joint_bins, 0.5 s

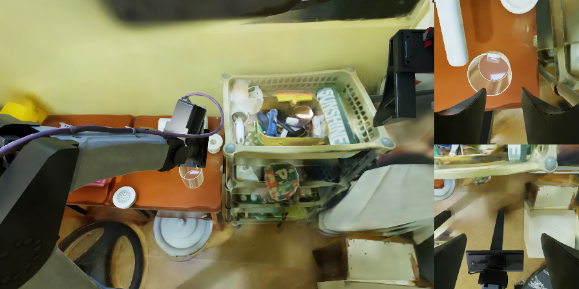R joints -11 85 110 -87 -5 -9, 271 -268 471, 47 -1 -88, -1 -100 0, 87. L joints -23 105 53 -5 -9 -15, 368 91 160, 57 -6 -82, -9 -100 1, 41. Camera 53 -13 724, 54 6 -84, 6 -100 -4

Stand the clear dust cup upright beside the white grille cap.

128 128 128 128 128 128 255 125 146 124 152 126 127 118
